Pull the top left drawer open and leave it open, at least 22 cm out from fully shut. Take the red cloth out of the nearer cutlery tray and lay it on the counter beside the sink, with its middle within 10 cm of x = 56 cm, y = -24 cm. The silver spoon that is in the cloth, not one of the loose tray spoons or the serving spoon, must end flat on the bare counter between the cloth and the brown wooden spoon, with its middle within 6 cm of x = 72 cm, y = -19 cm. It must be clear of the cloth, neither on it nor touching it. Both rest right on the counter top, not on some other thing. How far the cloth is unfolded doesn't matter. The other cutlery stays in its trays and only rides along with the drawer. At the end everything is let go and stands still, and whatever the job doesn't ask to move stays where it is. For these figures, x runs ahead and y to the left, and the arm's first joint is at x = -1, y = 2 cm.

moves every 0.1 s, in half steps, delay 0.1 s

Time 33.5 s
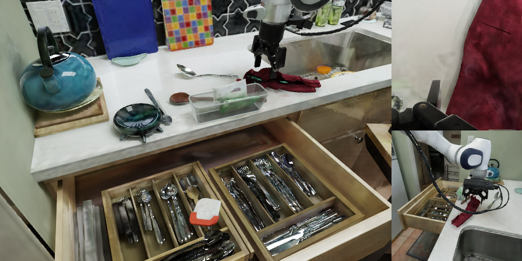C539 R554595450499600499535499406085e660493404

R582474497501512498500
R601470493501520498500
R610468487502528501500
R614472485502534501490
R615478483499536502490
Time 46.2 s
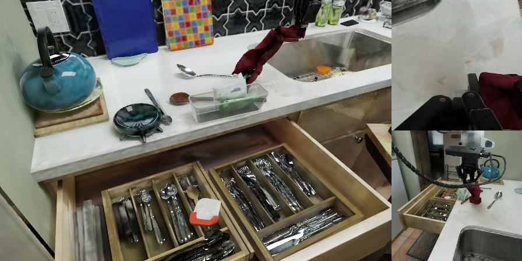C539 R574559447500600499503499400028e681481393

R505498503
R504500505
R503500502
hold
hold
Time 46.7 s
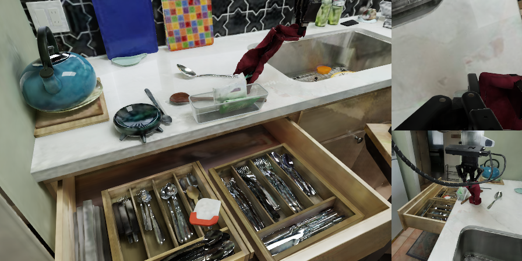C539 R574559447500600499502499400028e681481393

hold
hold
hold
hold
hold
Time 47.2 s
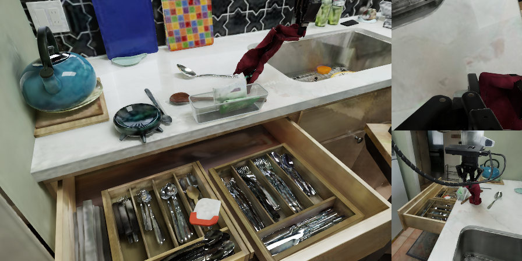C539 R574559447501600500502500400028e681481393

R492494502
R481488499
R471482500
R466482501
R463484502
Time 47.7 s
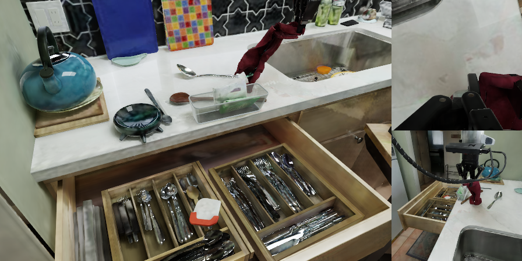C539 R573557447500600500502500400028e680481394

R464488503
R468492505
R476496503
R478496504
R479496503
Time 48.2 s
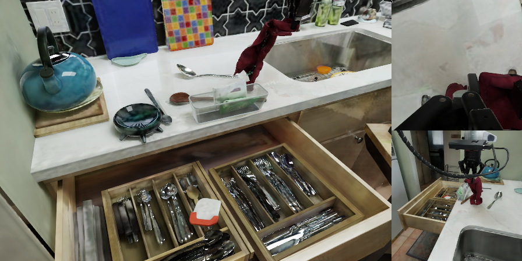C539 R568554447500600500502500400028e676483395

R477494502
R477494502
R482496502
R486500503
R492502502
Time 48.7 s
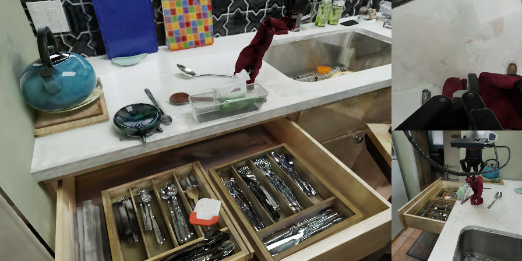C539 R565553447500600500502500400028e674484396

R494502501
R494502501
R494502501
R494502501
R494502501
R494502501
R496502499
hold
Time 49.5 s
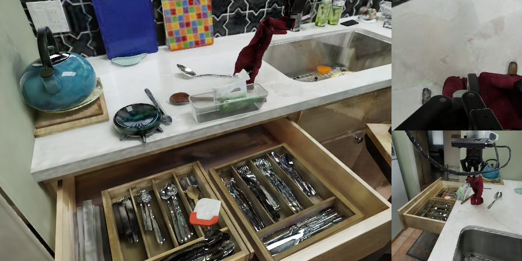C539 R565553447501600500502500400028e673484397

hold
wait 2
R509512501
R519522501
R531528501
R540530501
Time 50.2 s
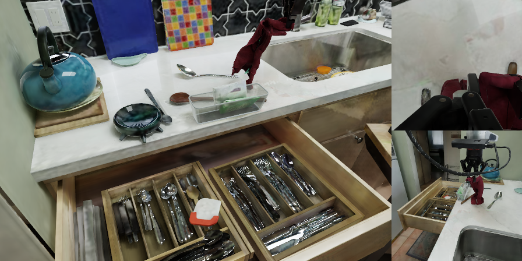C539 R565554447501600500502500400028e673484397

R549526502
R557518502
R548508501501498506490
R548504501503498507490
R545504501502496508490
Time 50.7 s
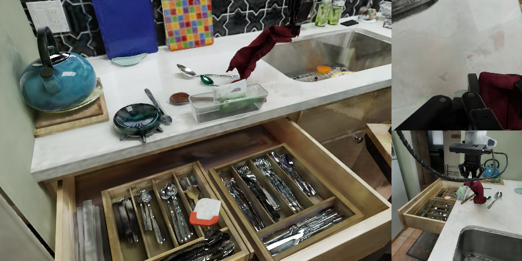C539 R570558448503600499500499400028e676483396

R543506500502496508490
R538506501501496506490
R535506502501494506490
R532506502501494506490
R532506502500494507490
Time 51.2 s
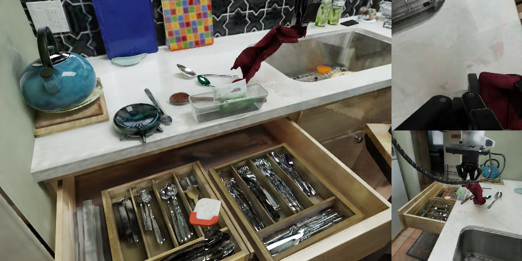C539 R575559447503600499499499400028e680481394

R534506503500494507490
R532504502500494507490
R526502501500494507490
R520502499502494508490
R516502498502494508490
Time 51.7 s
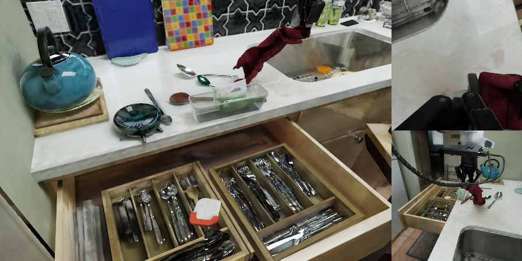C539 R578559448503600499499499400028e682481393

R513502499500494507490
R513500499501494506490
R512500501501494506490
R512500501501494506490
R512500501501494506490
R512500501501494506490
R512500501501496506490
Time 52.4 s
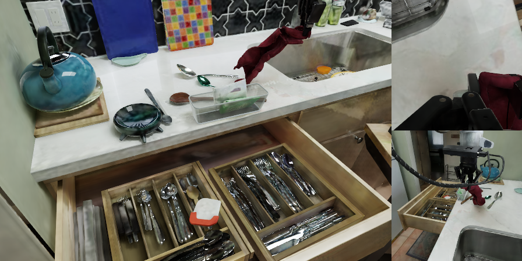C539 R578560448502600500500500400028e683480393

R510500499
R507500497
hold
hold
hold
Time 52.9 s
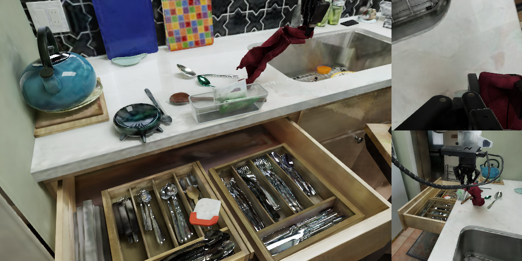C539 R580559448501600501502501400028e685480391

hold
hold
hold
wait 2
R489488512497514501490
R478476526497528501490
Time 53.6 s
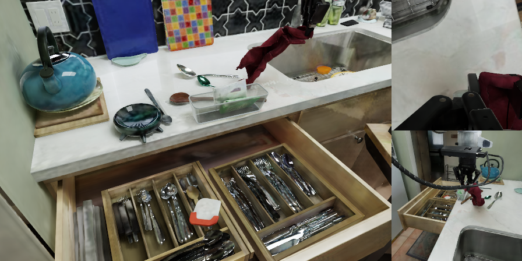C539 R580560448501600501502501400028e685480392

R463466540497542501490
R449462550497552501490
R439470555495558497490
R431480560495560497490
R423488561493560496490
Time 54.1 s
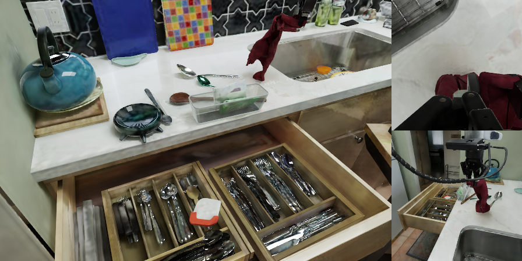C539 R576553456498600502477502403028e682481394

R419494564493562496490
R418498565494562494490
R416498564494562494490
R419502559494560494490
R423504554493560496490
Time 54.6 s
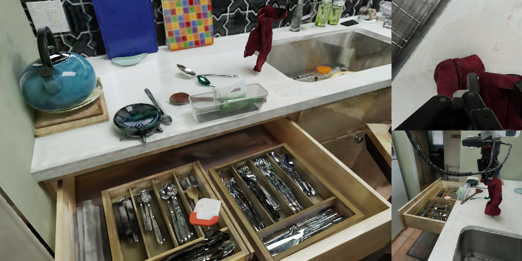C539 R565551467498600502445501417028e669487402

R439516534493556496490
R454526518495552497490
R483540482496538495490
R509548453496524495490
R524552435498514496490
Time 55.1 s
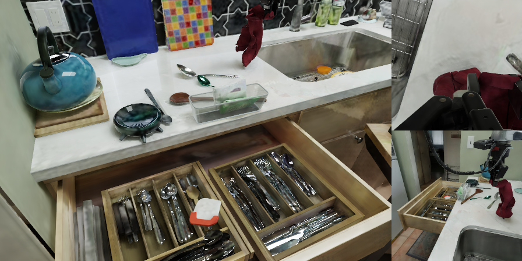C539 R557554473498600501424499435028e661494408

R542560422498510496490
R556562417498508496490
R562562419499508497490
R563566420499508497490
R561570423499506497490
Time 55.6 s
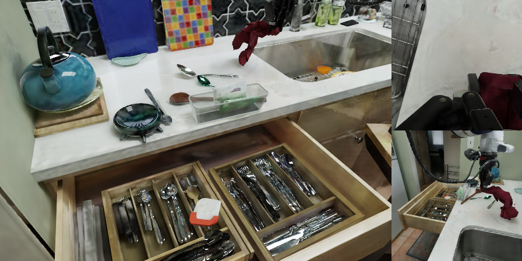C539 R562564462499600499422499437028e667488402

R559570426502506497490
R554574430502506497490
R552576433502506497490
R548576438502506497490
R546578442504506498490
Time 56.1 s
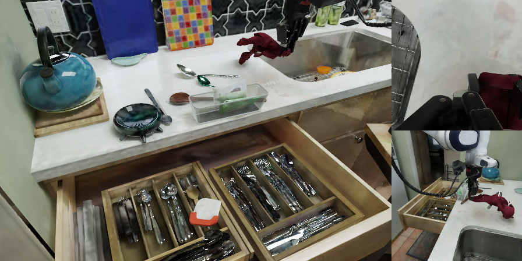C539 R571577450499600498422498438028e675484396

R544578445504506498490
R543576447504504498490
R533552462504504498490
R528544466504504498490
R522538471504506498490
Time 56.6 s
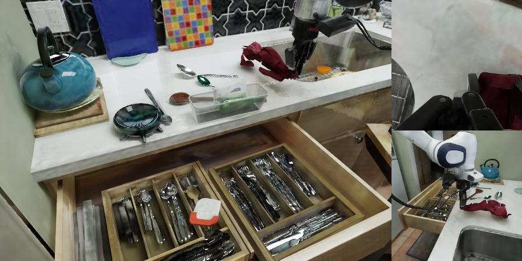C539 R577592442500600498422498438028e678482394

R518528476504506498490
R514528478504506498490
R512526482504504498490
R508518484
R507518486
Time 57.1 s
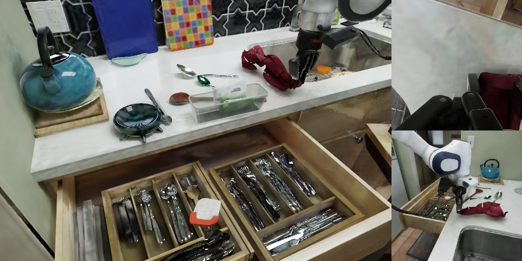C539 R580598439499600498422498438028e679482393

R504516486504504498490
R503516488504504498490
R502510489504504498490
R505514489502504497490
R505518489502506497490
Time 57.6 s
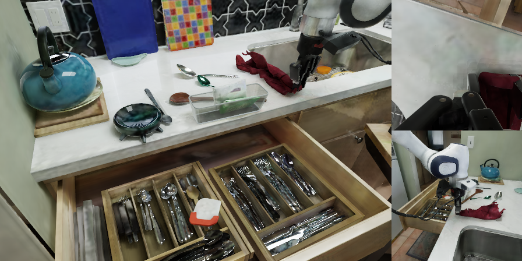C539 R581600438498600499422498438028e679482393

R506522487502506497490
R506522487503506495490
R506520487502504494533
R506520487502504494533
R506518487502504494533
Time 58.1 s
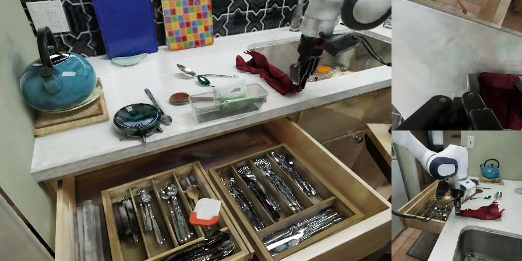C539 R581601437498600499422498438032e679481393

R505516489502504494524
R501512491502504494516
R497508493502504497507
R496506495502504497500
R496506495502504497500
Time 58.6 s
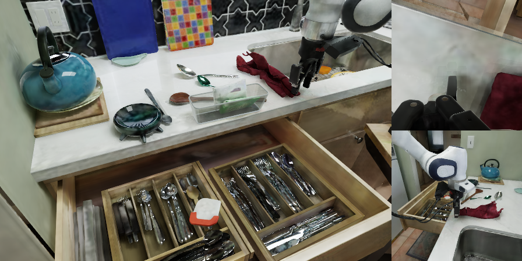C539 R582603437499600499422498438061e679481393

R496506495502504497500
R496506495502504497500
R496506495502504497500
R496506495502504497500
R496506495502504497500
R496506495502504497500
R497506498
R497506501
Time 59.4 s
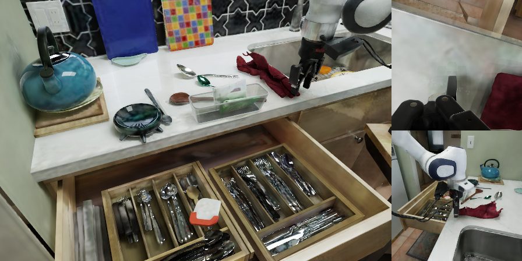C539 R582603436499600499421499439061e679481393

R499504502
R499504504
R499504504
R498504503
R498504503
R498504503
R498504503
R498504503
R498504503
R498502503
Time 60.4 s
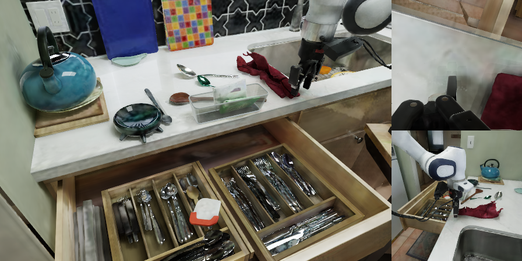C539 R582603435499600500421499439061e679481393

R498502503
R496460502
R493418503
R483394503499500497506
R475382505500500500506
R458396508503498502500
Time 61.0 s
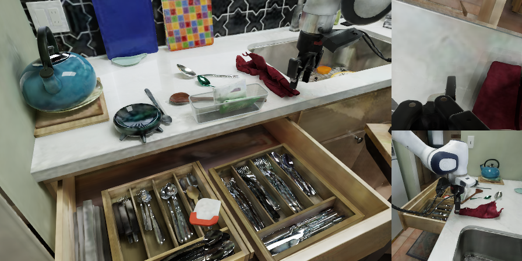C539 R579596437500600500420500439065e680481392

R446416512507496504500
R430442515508494506500
R418462518508494506500
R410476519508494506500
R403486522508494506500
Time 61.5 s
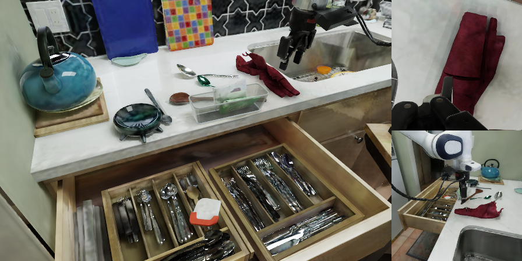C539 R568583439495600505422500437067e678482392

R398488523510494507500
R395488524509494508500
R392488521509496508495
R388490519509496511495
R390492518509494511500
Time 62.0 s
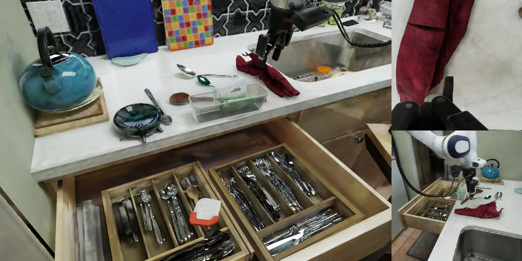C539 R551581443491599511424501435064e667487395

R393494513509494511500
R396496512508494510500
R398496509508494510500
R402498509508496510500
R425496508507496507500
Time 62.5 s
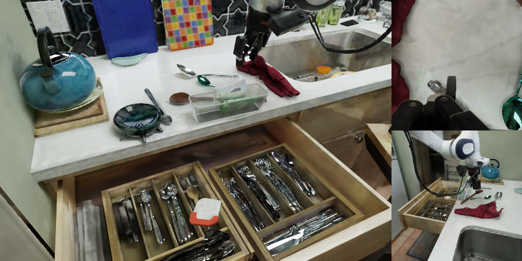C539 R534582444485597517426500432062e657493398

R433496506506496506500
R441494506506498506500
R443494505504498508500
R451494505504498505500
R463494504
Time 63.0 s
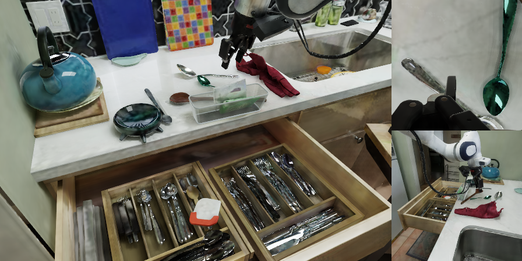C539 R524583445482596520427501431062e650499399

R468492505502498504500
R473492504
R473490504
R474492502502498504500
R474492502
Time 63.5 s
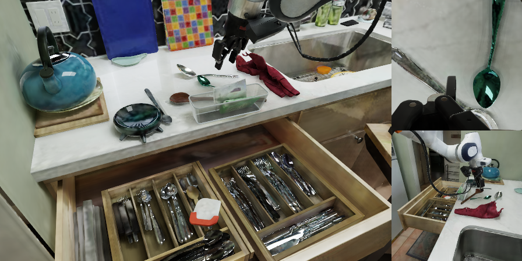C539 R519584445480596521428500431062e646502399

R477492502
R482492502
R488492504
R493490503
R496490502
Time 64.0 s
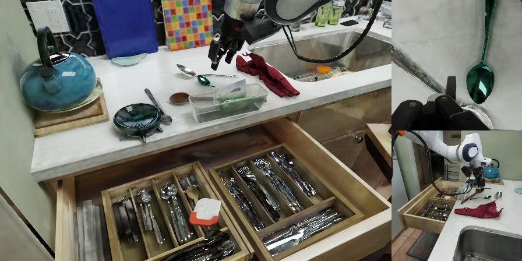C539 R516584445479595521428500430062e645504399

R498490503
R498490503
R499490502
R499492502
R501492503
R501494503
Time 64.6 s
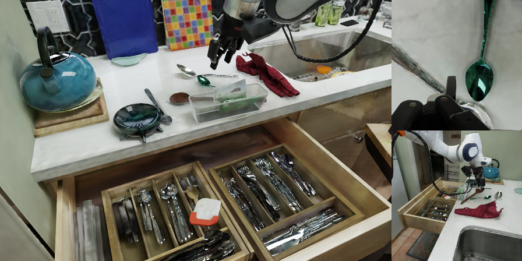C539 R515583445479595522428500430062e644504400

R502494501
R502494501
R502494501
R502494501
R502494501
R502494501
R502496501
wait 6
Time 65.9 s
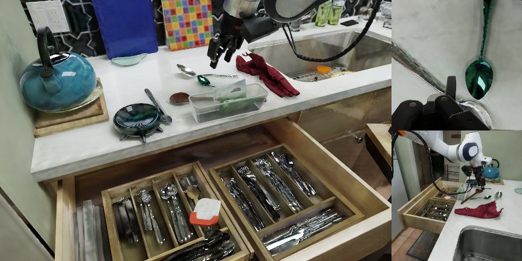C539 R515583445479595522428500430062e644504400

hold
hold
R497524501498500499486
R493548500498500496486
R487570501494500494475
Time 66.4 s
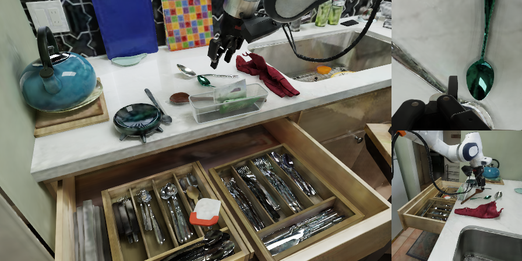C539 R515584445480595522428500431054e644505400

R483580503493500496484
R482560502495500497486
R483546503496500499493
R483532503
R486528503
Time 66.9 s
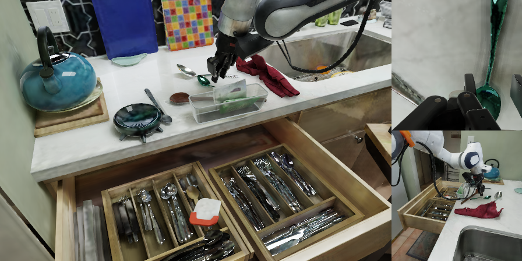C539 R514596446484597520428503431033e639511401

R486528503
R486520503495500504500
R485520504497500505500
R485520504496500507500
R483520503496500507500
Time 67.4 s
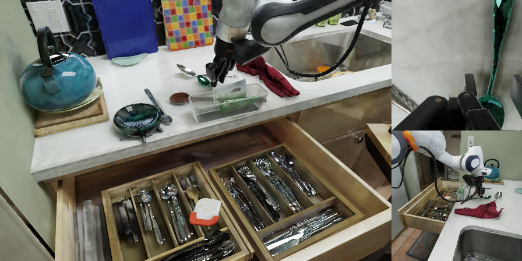C539 R514600446485597520428503431033e638513402

R486516503496500507500
R484516502496500507500
R484516502496500507500
R484518502496500507500
R484516502496500507500
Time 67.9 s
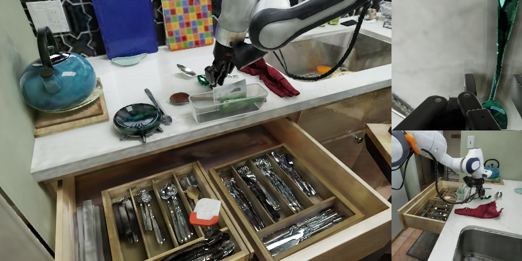C539 R513603447485597520428503431033e637515402

R486512500496500507468
R488506499496500507468
R488502499497500505470
R489502498497500505480
R489502498497500505490
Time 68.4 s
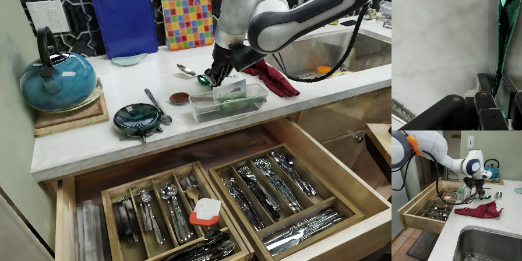C539 R513605447485597520428503431008e636516402

R491502499497500505500
R491502499497500505500
R491502499497500505500
R491502499497500505496
R491502499497500505496
R492502497497500505496
R494502498
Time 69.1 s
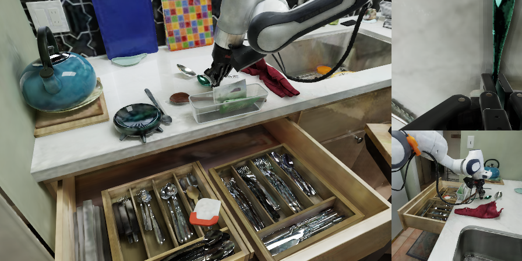C539 R512605448484597520428502431004e636516402

R497504498
R499504497
R499504497
R499504497
R499504497
R499504497
R499504497
R499504497
R499504497
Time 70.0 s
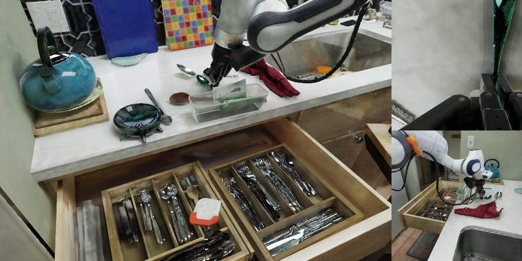C539 R511605448483597519428501431004e636516403

R502504497
R502504497
R502504497
R502504497
R504480498
R507456500
R517446504498486499496
R527438506498474499496
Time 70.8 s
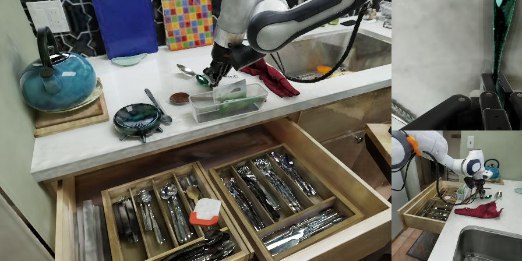C539 R511604448482596519428500430004e637516403

R543448507499460497496
R556460506499452497496
R561476502499448497496
R560486500499446497496
R554494495499456497496
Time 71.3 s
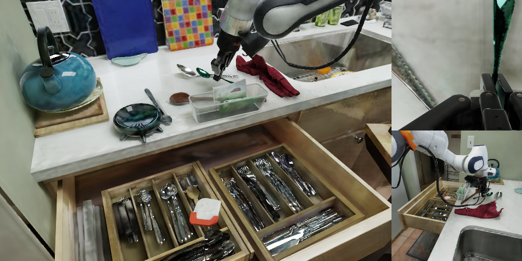C539 R515598451477596514449500414004e641511406

R547496491498468499496
R539502488498480499496
R532506488500488500496
R528500487501494498496
R522500488
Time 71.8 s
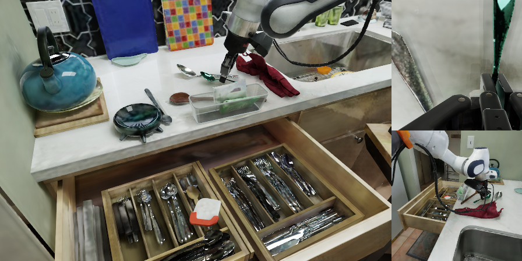C539 R519601452476597509464500407004e645508409

R519498489
R517496492
R516498491
R514500493
R513502494
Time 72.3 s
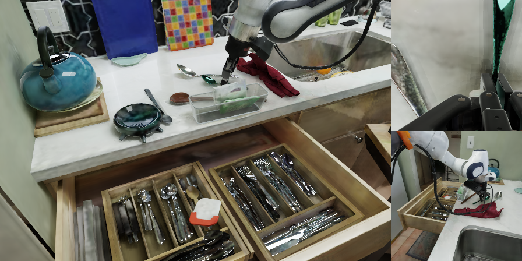C539 R520604452476597509464500407004e645508409

R513498494500498500526
R511494495500498500526
R512492496500498500524
R511492495500500500515
R511492495500500500506
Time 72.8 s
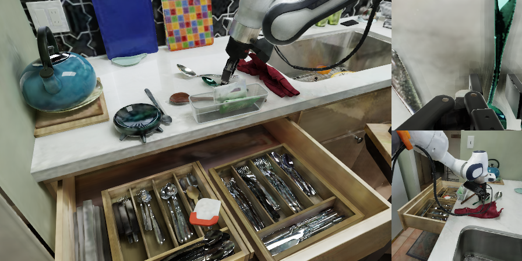C539 R521605452476597509464500407028e645508409

R511490495
R511490495
R511490495
R511490495
R511490495
R511490495
R511490495
R508492496
R507494497
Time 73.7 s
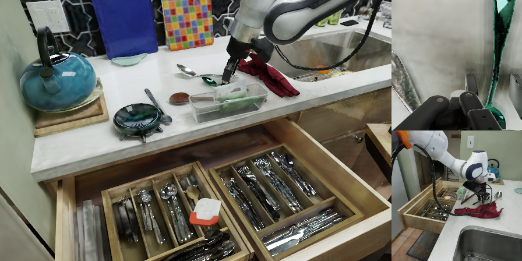C539 R521604451476597509464500407031e645507409

R504498498
R503498499
hold
R509458497
R517416492
